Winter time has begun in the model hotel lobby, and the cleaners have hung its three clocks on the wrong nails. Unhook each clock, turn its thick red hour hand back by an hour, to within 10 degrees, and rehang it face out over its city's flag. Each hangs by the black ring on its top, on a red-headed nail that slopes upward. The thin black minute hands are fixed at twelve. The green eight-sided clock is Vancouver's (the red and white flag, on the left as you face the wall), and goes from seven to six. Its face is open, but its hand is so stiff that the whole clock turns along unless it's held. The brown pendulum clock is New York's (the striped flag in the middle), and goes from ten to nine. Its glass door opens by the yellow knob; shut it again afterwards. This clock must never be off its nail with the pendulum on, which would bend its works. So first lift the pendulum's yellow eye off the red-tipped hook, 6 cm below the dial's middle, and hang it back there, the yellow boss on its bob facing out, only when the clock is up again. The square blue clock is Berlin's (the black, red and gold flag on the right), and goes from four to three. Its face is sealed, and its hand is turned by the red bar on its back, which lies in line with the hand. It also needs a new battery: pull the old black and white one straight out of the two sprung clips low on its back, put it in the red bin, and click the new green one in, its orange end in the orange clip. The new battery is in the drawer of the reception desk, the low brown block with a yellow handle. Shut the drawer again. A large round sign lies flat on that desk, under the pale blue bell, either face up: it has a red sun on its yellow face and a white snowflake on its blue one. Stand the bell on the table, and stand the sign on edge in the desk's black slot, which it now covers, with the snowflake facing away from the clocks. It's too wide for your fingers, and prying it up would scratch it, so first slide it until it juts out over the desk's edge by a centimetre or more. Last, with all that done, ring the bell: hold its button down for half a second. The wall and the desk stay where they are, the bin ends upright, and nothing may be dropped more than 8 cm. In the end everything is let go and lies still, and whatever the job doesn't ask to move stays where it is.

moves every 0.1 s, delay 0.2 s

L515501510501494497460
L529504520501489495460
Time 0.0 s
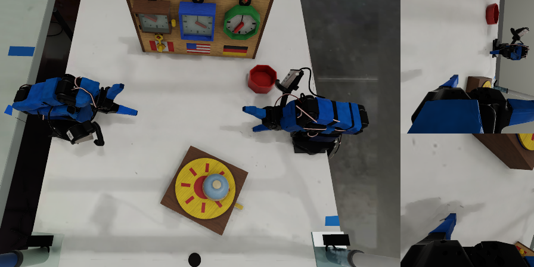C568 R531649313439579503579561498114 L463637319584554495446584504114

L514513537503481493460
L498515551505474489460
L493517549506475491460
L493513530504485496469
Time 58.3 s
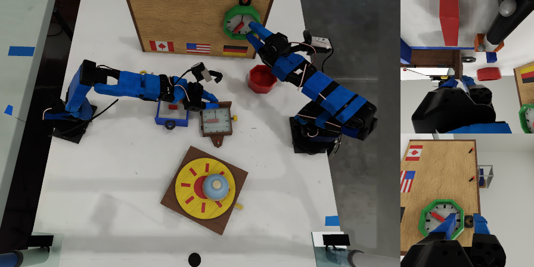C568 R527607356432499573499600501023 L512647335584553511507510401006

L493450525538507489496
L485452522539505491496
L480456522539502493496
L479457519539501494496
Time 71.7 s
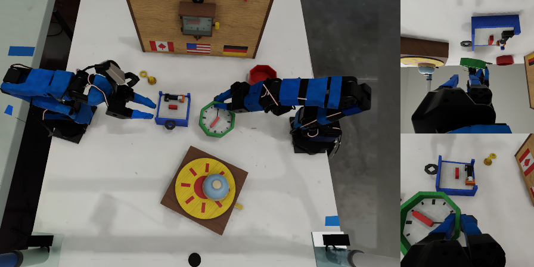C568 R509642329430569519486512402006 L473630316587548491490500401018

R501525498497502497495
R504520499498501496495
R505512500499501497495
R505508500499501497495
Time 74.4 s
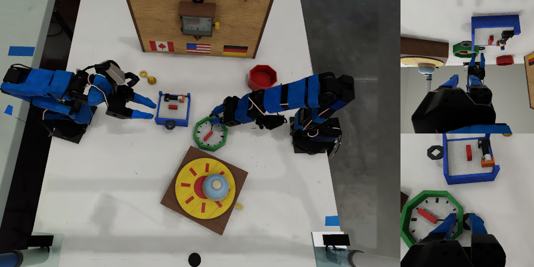C568 R508651324439578511484502401021 L473630316587548491490500401018

R503493488513470486519
R504495488512470485521
R504496488511469485512
R504495488510468486507
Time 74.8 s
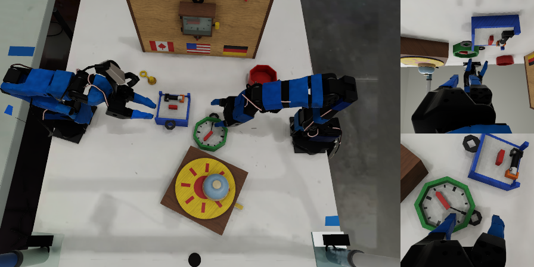C568 R509647320455589505525518405050 L473630316587548491490500401018

R504496488509468486500
R504496488507468487500
R504496488506467487500
R504497489505467487500
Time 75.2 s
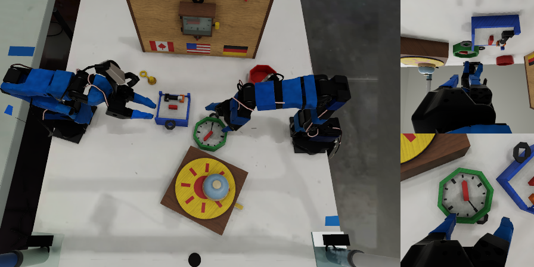C568 R511646314475597501569518430059 L473630316587548491490500401018

R504497489503467487500
R503507491502475490500
R502516493501483493500
R502512496500490496500
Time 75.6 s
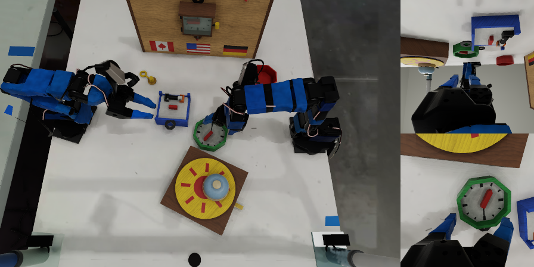C568 R513646309495600500595504469059 L473630316587548491490500401018

R500502498500496500500
hold
hold
hold
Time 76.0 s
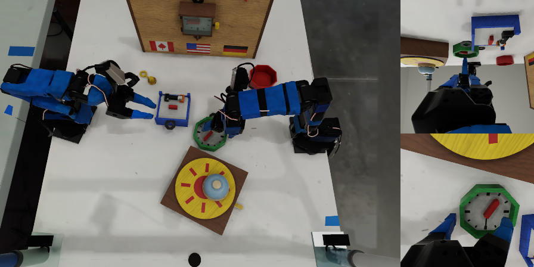C568 R513650308500600500598500479059 L473630316587548491490500401018

R500506499
R500513499500500500500
R498512502500502500500
R495508503
R496503503500502501478
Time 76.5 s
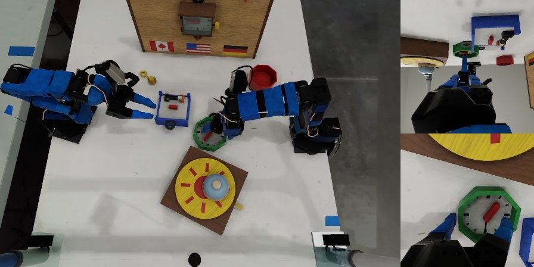C568 R513653308499600500598501481059 L473630316587548491490500401018

R498501502500501501478
R499499502500501501485
R499500502500501500492
R499500502500501500492
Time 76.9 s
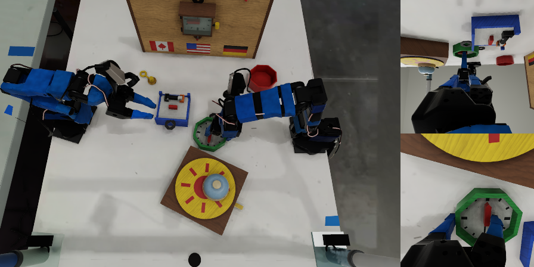C568 R512654308498600500598501481046 L473630316587548491490500401018

R499500502500501500492
hold
hold
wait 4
R501500500500501500514
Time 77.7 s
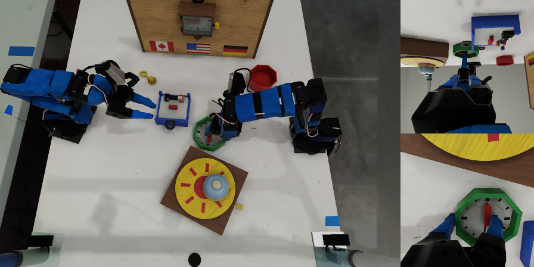C568 R512654308498600500598501480046 L473630316587548491490500401018

R501500500500501500511
R499499500500500501508
R499498499
hold
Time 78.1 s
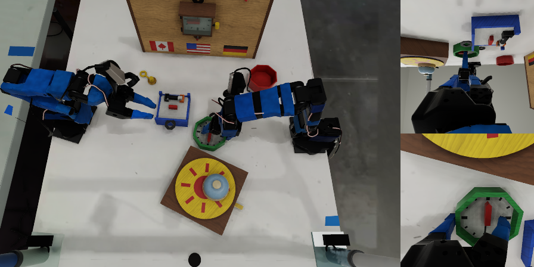C568 R512654309499600500598501479056 L473630316587548491490500401018

hold
R501486495500497501508
R503473491500494502508
R499471482500480508515
R494474474500467513511
R496481477501464511507
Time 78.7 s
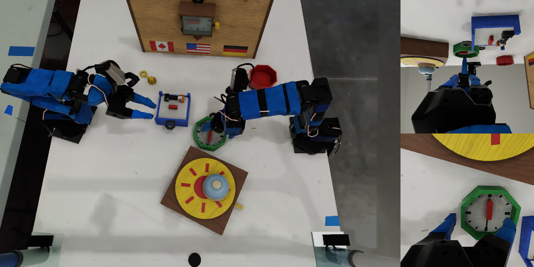C568 R513649307498600499599502486065 L473630316587548491490500401018

R498485482502464509500
R498486484503463508500
R498486484504463509500
R498487484504463509500
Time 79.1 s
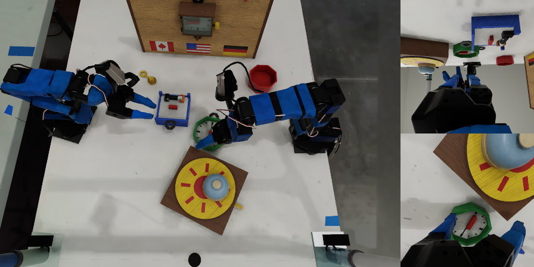C568 R512642298485599496592516537073 L473630316587548491490500401018

R499488485505463509500
R499487485506463509500 L524508506503497506500
R500486484506463510500 L549516512506495511500
R501487484506464510500 L560519514507496514500
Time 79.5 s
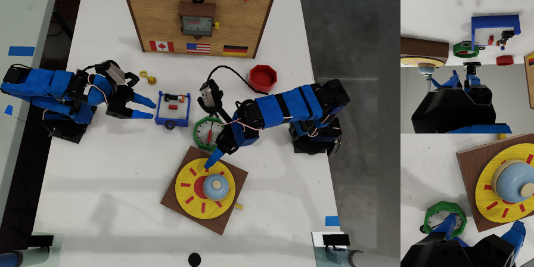C568 R512637293477597492557520580073 L474631316586550491490500401018

R501487484507464510500 L561520513506498514500
R501487484508464510500 L557520511505500513500
R502487484508464510500 L553519510505501511500
R502493490504479506500 L534511508503500506500
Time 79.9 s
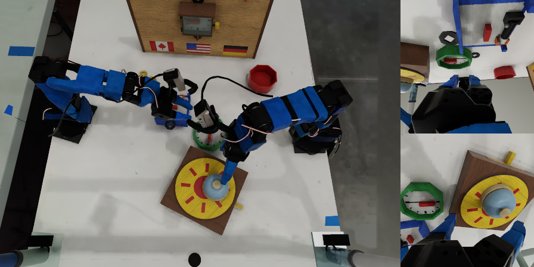C568 R513633287470594487505515599073 L497640320574567499493505400018

R502494490505479506500 L522516506
R503492487508468509500 L516522504
R502493489505479507500 L508516503
R501497495501494502500 L504502503
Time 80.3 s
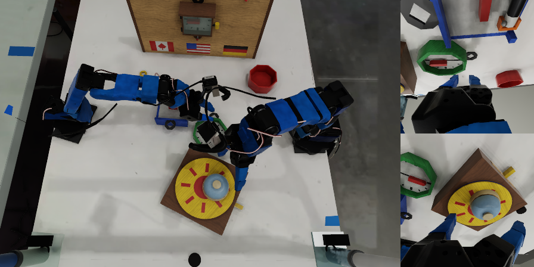C568 R513630283465592483465504593073 L509648322567574500492508401018

R501498498 L502498503
R501498498 L502498503
R501499498 L502498503
R501499498 L502499503
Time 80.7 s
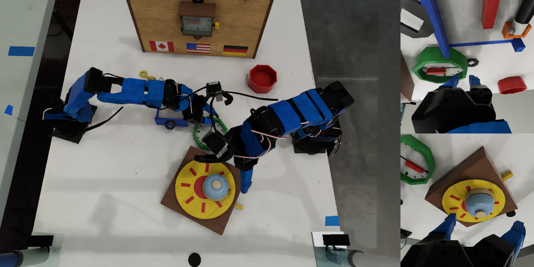C568 R514629282464591482455500589073 L510651322566575500492508401018

R501499498 L501499502
hold
hold
hold
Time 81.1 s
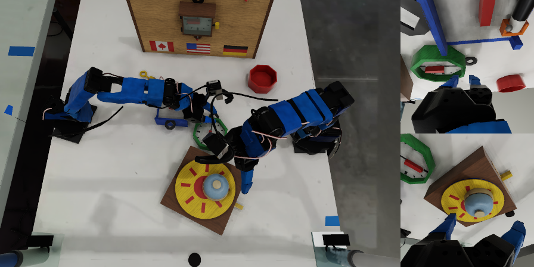C568 R514628282464591481454500589073 L510650323567574501492508401018

L502505501
L503509501
L502513501501501501500
L502513501
L502508504501500501495
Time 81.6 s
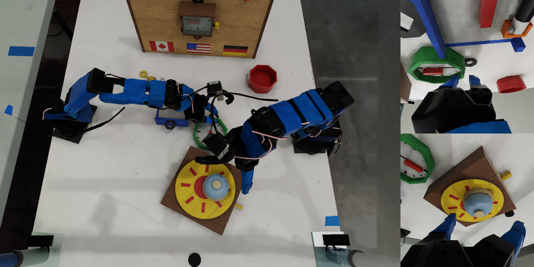C568 R514628282464591481454500589073 L511652323568573501492509401018

L500505506501499501495
L499502503500499501484
L499502501500500501486
L499503501500500501494
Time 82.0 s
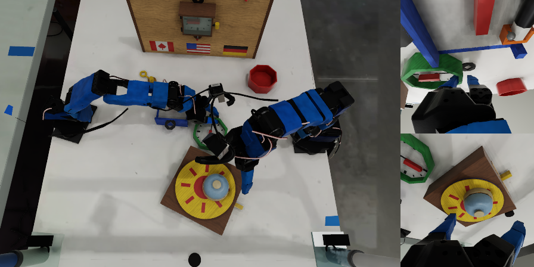C568 R514628282464591481454500589073 L512655324568573502492510401011

L499503501500500501495
L499502501500500501495
L500491501500500500495
L501480501500500499495
L501469513501497493495
L502460526503495487495
